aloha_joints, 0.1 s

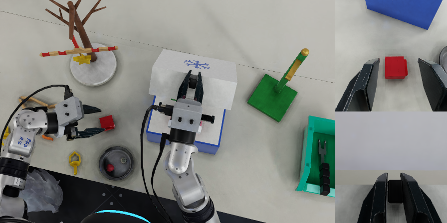R joints -41 1 19 -31 8 48 -37, 374 -49 248, 99 -2 13, -2 -100 0, 14. L joints -29 50 -7 18 -21 9 -65, 309 159 53, 36 -79 -50, -91 -42 2, 44. Camera 74 -52 946, 30 6 -95, 18 -98 0
[-0.503, 0.877, -0.127, 0.310, -0.360, 0.166, -1.133, 0.54, -0.718, 0.022, 0.328, -0.538, 0.131, 0.839, -0.644, 0.17]

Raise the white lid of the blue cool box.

[-0.503, 0.877, -0.127, 0.310, -0.360, 0.166, -1.133, 0.56, -0.923, 0.052, 0.165, -0.385, 0.197, 0.990, -0.611, 0.09]
